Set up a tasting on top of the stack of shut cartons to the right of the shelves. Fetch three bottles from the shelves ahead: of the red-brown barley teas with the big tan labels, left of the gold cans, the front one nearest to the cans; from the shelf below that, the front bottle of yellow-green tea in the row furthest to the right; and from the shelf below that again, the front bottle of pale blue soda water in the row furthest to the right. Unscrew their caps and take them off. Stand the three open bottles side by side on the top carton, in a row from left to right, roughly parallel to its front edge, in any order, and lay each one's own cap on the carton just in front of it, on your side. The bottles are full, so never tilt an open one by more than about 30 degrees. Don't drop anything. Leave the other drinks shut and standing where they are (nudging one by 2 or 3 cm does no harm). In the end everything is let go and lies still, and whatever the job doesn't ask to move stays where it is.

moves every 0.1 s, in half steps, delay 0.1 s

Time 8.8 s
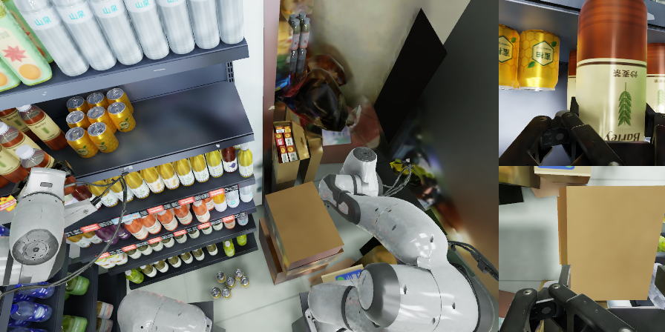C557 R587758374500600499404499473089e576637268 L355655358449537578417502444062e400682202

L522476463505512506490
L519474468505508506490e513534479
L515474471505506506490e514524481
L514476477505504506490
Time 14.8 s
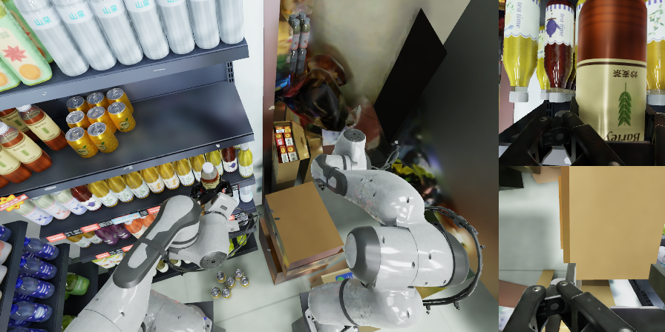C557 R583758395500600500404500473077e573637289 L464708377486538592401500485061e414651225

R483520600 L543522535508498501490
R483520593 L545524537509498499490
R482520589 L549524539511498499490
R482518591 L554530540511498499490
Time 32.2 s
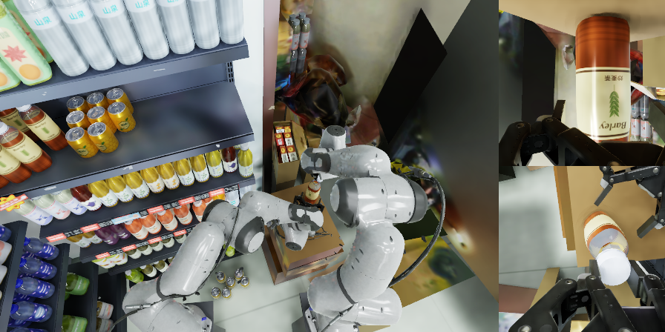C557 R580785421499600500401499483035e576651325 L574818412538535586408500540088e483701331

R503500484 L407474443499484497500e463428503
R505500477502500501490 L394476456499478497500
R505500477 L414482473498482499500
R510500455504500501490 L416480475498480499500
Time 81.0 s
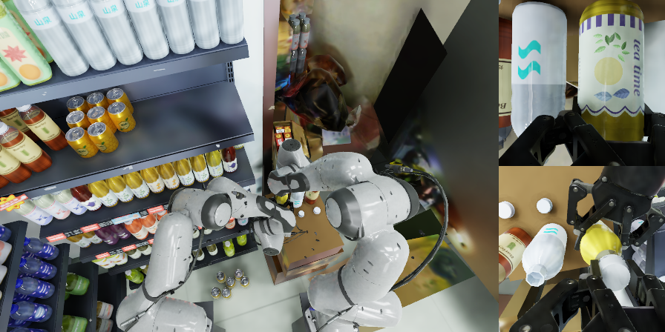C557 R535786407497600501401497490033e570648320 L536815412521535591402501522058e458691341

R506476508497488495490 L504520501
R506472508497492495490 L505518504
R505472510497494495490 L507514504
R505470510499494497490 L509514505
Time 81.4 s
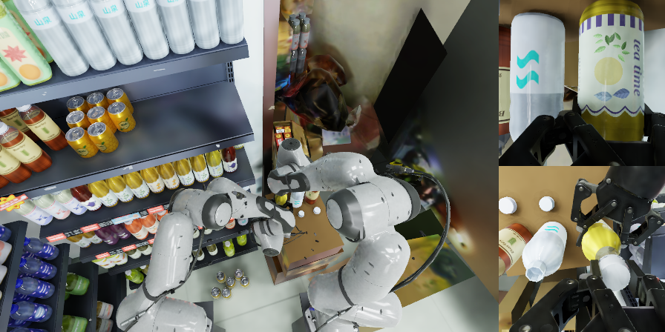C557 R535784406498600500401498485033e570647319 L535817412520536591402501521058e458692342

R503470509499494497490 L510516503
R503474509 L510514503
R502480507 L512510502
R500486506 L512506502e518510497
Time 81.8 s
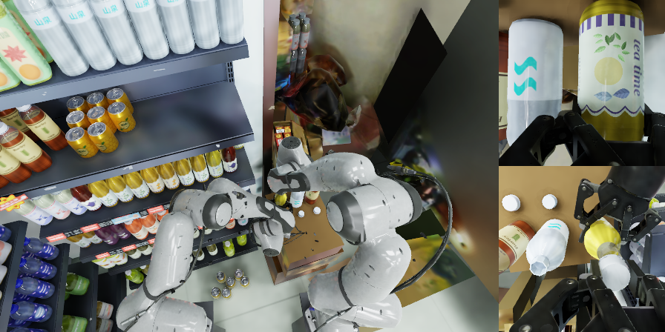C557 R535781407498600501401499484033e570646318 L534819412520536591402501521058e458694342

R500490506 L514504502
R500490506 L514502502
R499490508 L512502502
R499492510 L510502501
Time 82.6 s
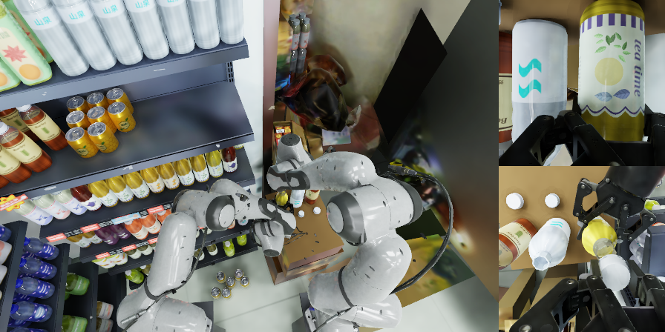C557 R536779408499600500402499482033e570646317 L536819413521534592402501522058e460695342

R497504501
R497504501
R497504501
R497504501
R497504501
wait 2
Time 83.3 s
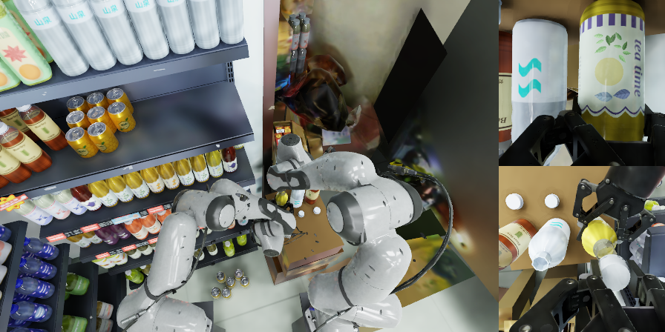C557 R536779407499600500402499482033e570646317 L536819413521534592402501522057e460695342

hold
hold
hold
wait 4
L501502498499500502525
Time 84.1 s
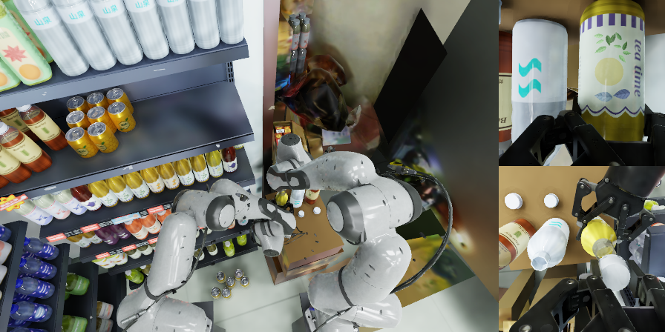C557 R535780408499600500402499482033e570646318 L536819413521534592402501522057e460695342

L501502498499500502525
L501502498499500502525
L500502500499500502518
L498502499499498502509
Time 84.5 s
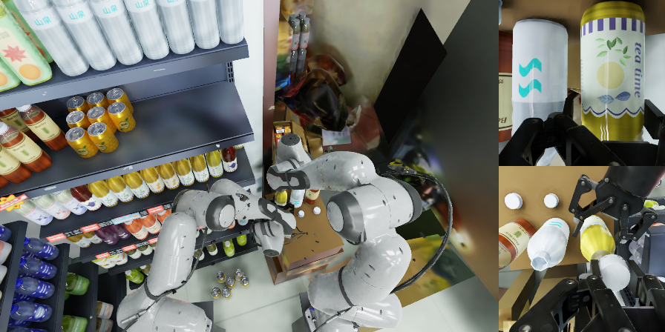C557 R535780408499600500402499482033e570646318 L536819413521534592402501522077e460695342

hold
hold
hold
hold
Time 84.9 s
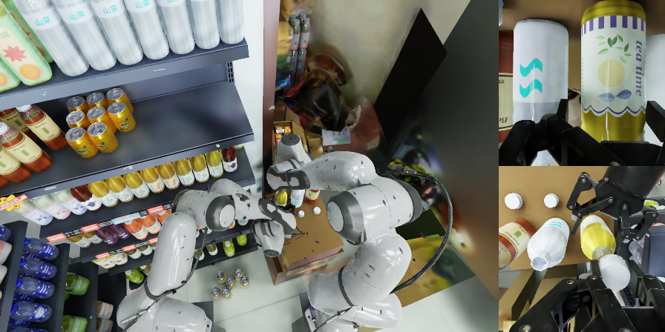C557 R535780408499600500402499482033e570646318 L536819413521534592402501522082e460695342

hold
hold
hold
L497500491
L495498482
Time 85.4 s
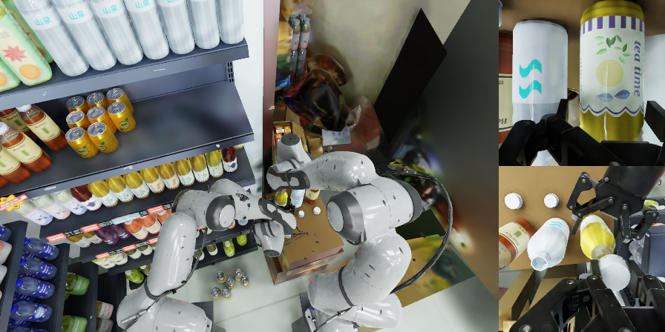C557 R535780408499600500402499482033e570646318 L536820412521534592402501522082e460695342

L488494452
L481490427
L483490436
L474480431
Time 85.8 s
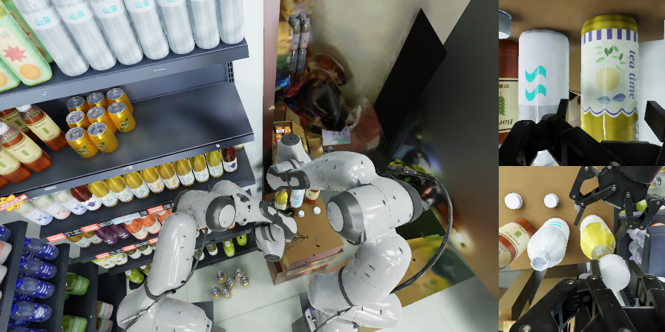C557 R535780408499600500402499482033e570646318 L535821406519535592402500521082e461694342

L464470428
L460464422
R502500492 L438460430500498494500
R506500487 L420458443500494494500e466440489
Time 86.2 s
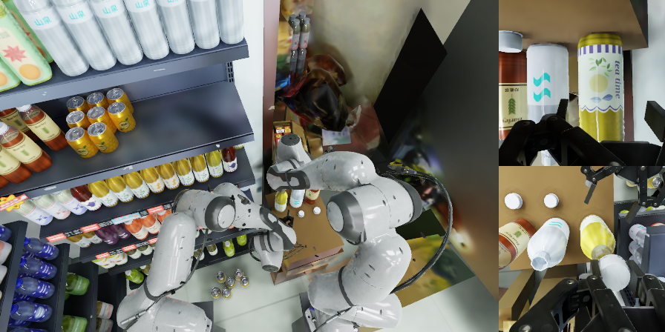C557 R535780408499600500402499482033e570646318 L532821396519535592402498521082e460692341

R509500480 L407456456500492494500e454442492
R515502461504500501490 L398458463500490494500
R521502442506500502490 L393458466500490494500
R527500429508500501490 L397460467500490494500
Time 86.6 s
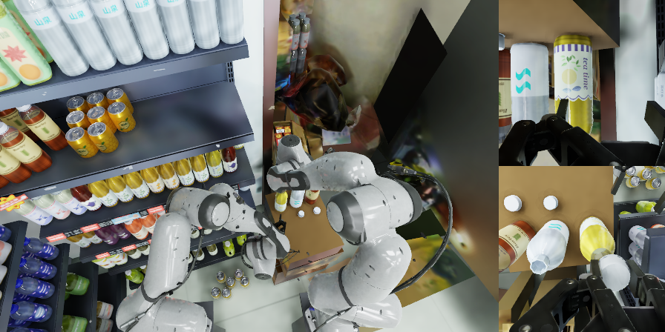C557 R535781406499600500402499483033e570646317 L520818390515534593401498516082e456687341

R534510419511500499490 L400458464500492494500e444448491
R538522413511498499490 L402456465500492494500e440450489
R539532412511498499490 L404458465500492494500
R532552433508498501490 L414460468501494492500
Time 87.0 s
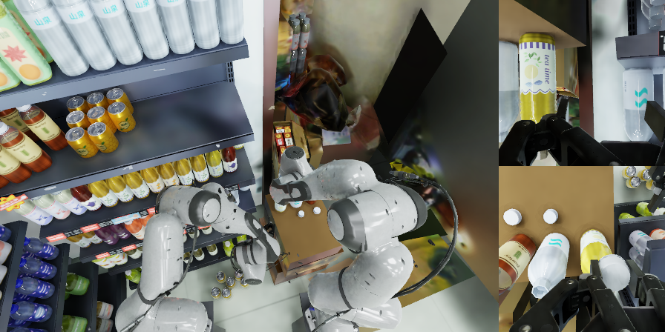C557 R538784397498600503401498483033e569643312 L505815385509535593401497511082e450683341

R527568456508498501490 L425462472501496492500
R522580478507500498490 L437462474501498492500e447462487
R511594491 L452464478501500492500e448470492
R501604496 L465468485501500490500
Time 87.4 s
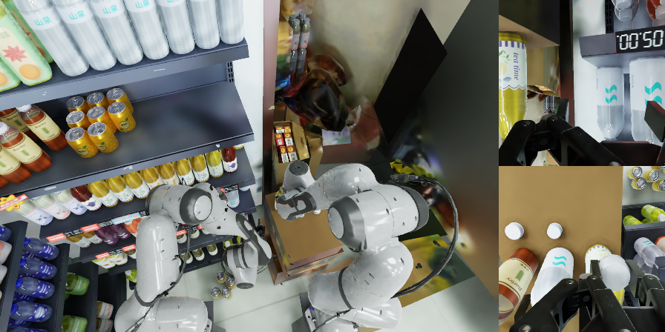C557 R542793390499600506402500482033e570644314 L494813381504535594400497506082e443680340

R496608501 L475472488502502492500
R493608508 L488476492502504492500
R493606515501500503490 L500476494502506492500e470490497
R495606517 L505476497502506492500e470492497
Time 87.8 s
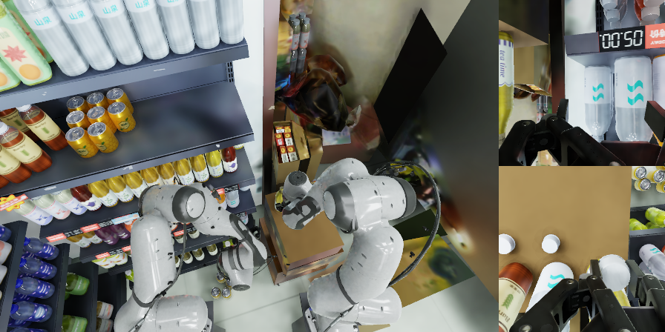C557 R542808388499600506402500483033e569652326 L489812380502535593400498503082e439680340

R495606517 L504478499502506492500
R497608516e445582579 L503484499502506494500
R495604515504500501490e442584570 L503488499501506496500
R496602513 L503490497
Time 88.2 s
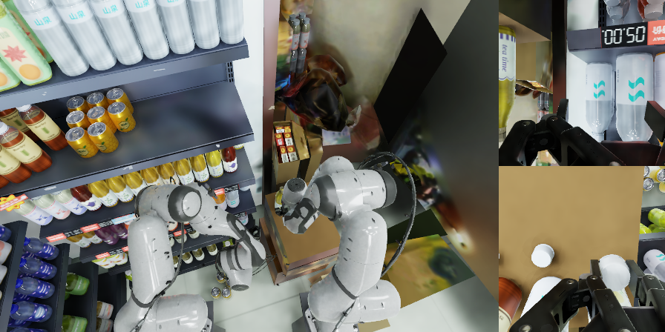C557 R542822389498600506402499482033e565662337 L489811380504535594400500504082e436679341

R496598513 L503490499e481500500
R498580512 L502492501e483502501
R500564513 L499494502
R502540513
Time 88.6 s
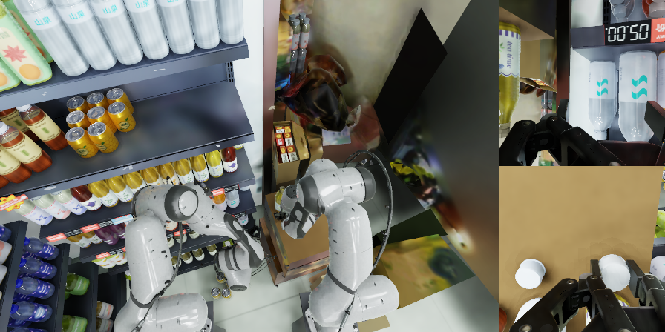C557 R541835389498600507402499482033e558672345 L490810379506535594400501506082e434679340

R503520511
R503508511
R502502507
R503502505502502501521
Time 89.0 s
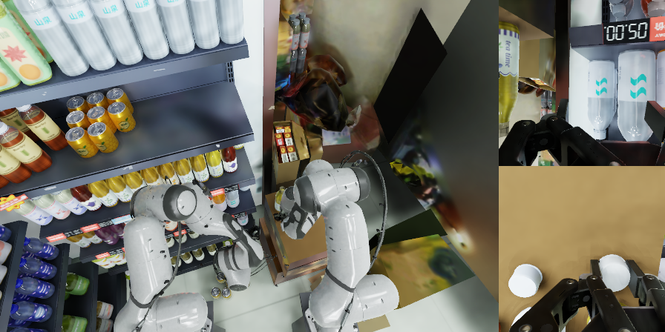C557 R541839390498600507402499482033e557676347 L489809380506535594400501506082e433679340

R501502503502502501521
R501502503502502501521
R500502500502502501514
hold
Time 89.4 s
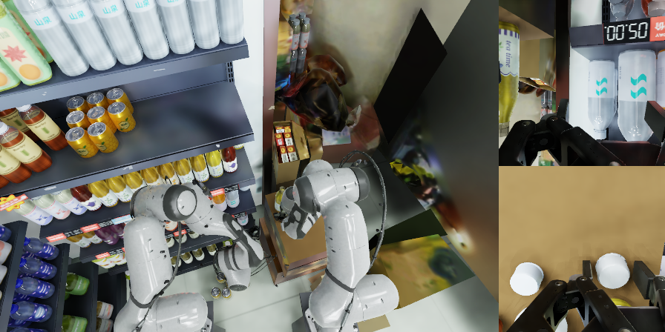C557 R541839391497600508402499483052e556676347 L489809380506535594400501506082e433679340

hold
hold
hold
hold
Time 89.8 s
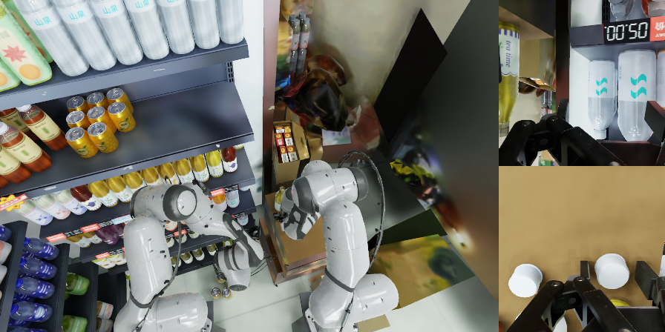C557 R541839391497600508401499483055e556676347 L489809380506535594400501506082e433679340

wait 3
R500490500
R501480498
R503452497
R506424495
R513398492
R523384486
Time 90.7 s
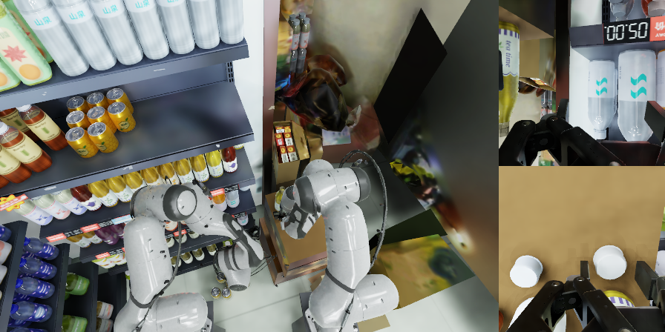C557 R540836393496599510401498483055e557673345 L489809380506535594400501506082e433679340

R531382483495498494500
R536382478495496494500
R535382476495494494500
R536388474494494494500
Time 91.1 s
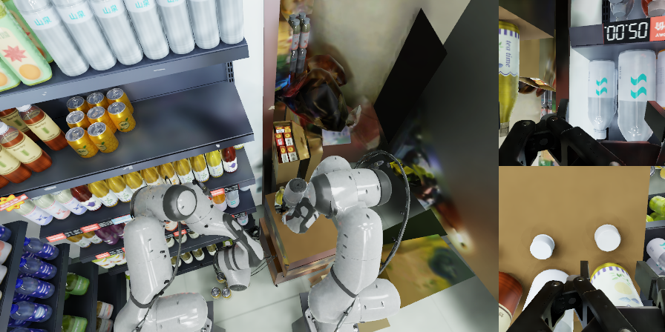C557 R542821394495599511401497485055e566662338 L489809380506535594400501506082e433679340

R536388474494496494500
R536388474494496494500
R534394471493494496500
R535392469494494494500
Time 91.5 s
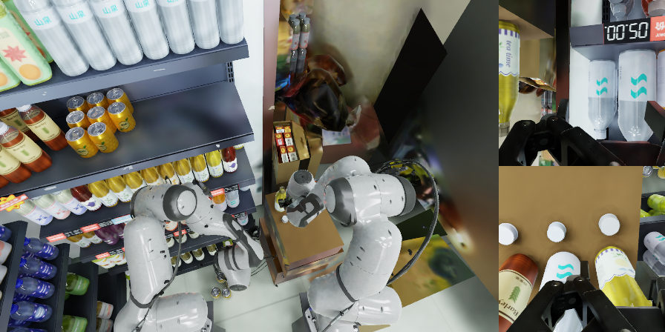C557 R545807395496599511401497485055e572652327 L489809380506535594400501506082e433679340

R535396469495494494500 Le492508504
R533404469495494494500 Le492508504
R527426467494494494500
R525438466494494494500
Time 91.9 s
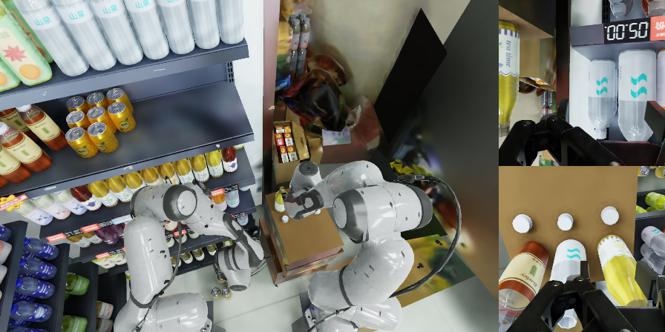C557 R548793395496599511401497485055e573645315 L489809380506534594400500506082e433679341

R521448467493494496500
R520454469493496496500
R517458472495496496500
R517464472495494496500
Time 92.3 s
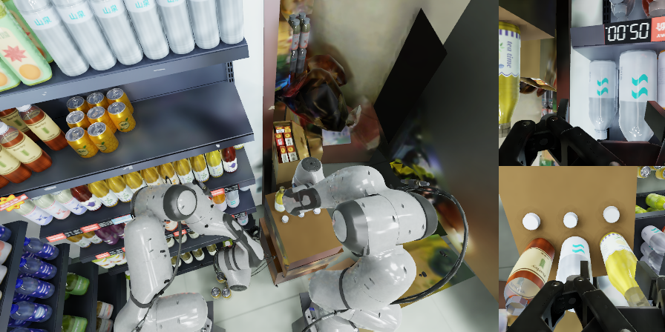C557 R550786395496599511401498485055e571641308 L490810380506534594400500506082e433680341

R515468471495494496500
R514472471492494498500
R513472473492496498500
R510472474494496498500
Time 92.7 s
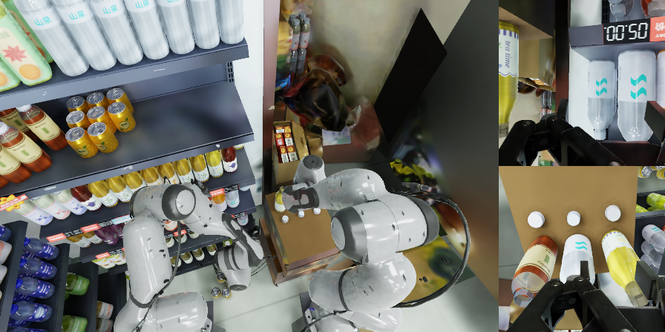C557 R551782395497599511401499485055e569640304 L489810380506535594400501506082e432680341

R510476476494494498500
R508482475494494498500
R507488473494494498500
R507492473494496498500
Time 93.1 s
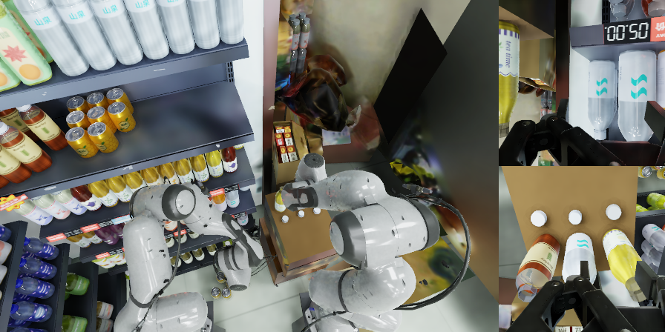C557 R552780395497599511401499485054e568639302 L489810380506535594400501506082e432680341

R505494472494496498500
R504494474494496500500
R505492478494496498500
R504492487
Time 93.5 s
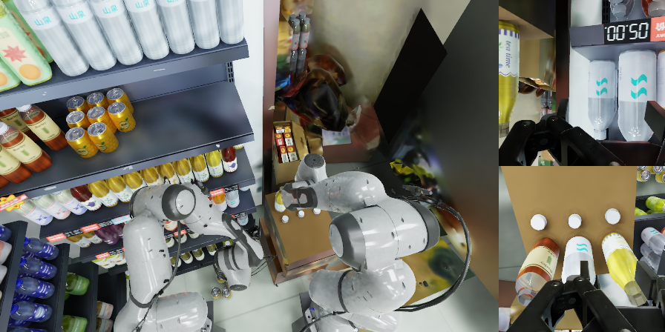C557 R552780393497600509401499484054e568639300 L489810380506535594400501506082e432680341

R504496493
hold
hold
hold
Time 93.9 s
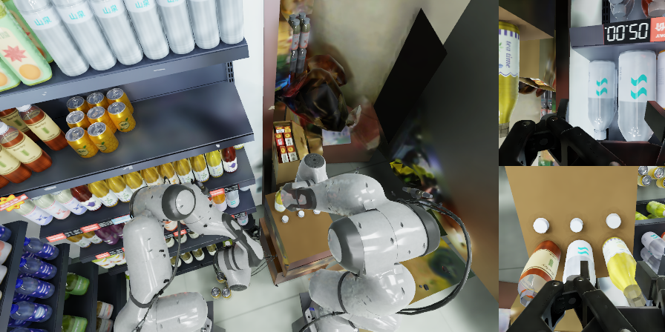C557 R553779391498600508401500483054e567638298 L489810380506535594400501506082e432680341

R497502503
R497502503
R497502503
R497502503
R497502503
R497502503
R497502503
R497502503
R497502503
R497502503
R497502503
R496500505
R498500506
R499498504
hold
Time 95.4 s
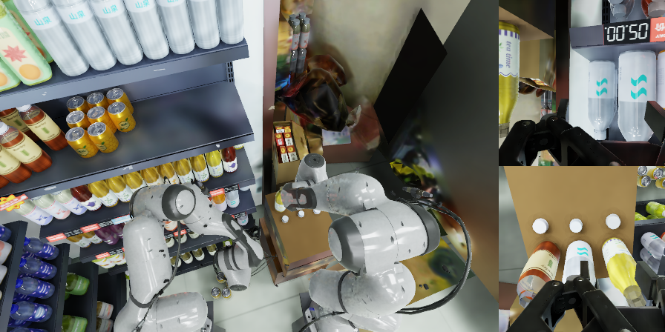C557 R553779391498600508401499483054e567638299 L489810380506535594400501506082e432680341

hold
hold
hold
hold
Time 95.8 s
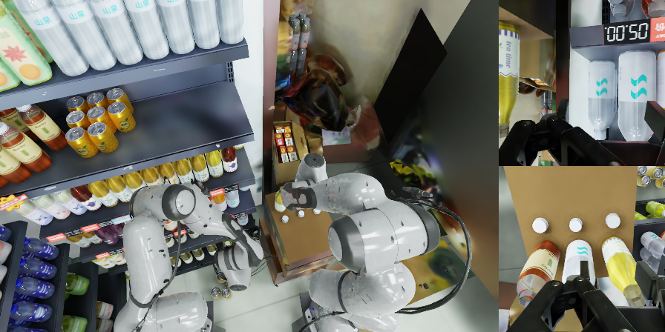C557 R553779391498600508401499483054e567639299 L489810380506535594400501506082e432680341

hold
hold
hold
hold
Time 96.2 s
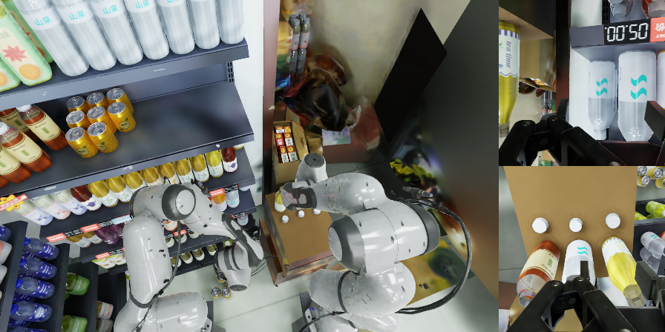C557 R553779391498600508401499483054e567639299 L489810380506535594400501506082e432680341

hold
hold
hold
hold
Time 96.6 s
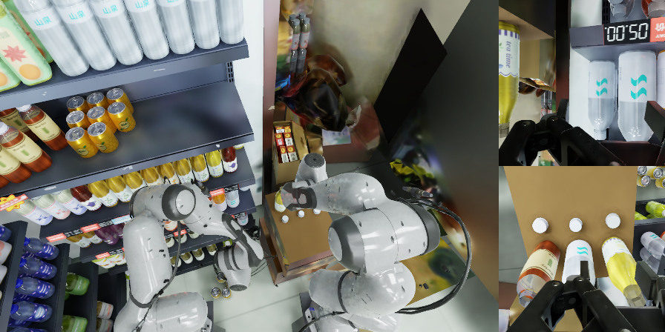C557 R553779391498600508401499483054e567639299 L489810380506535594400501506082e432680341

done
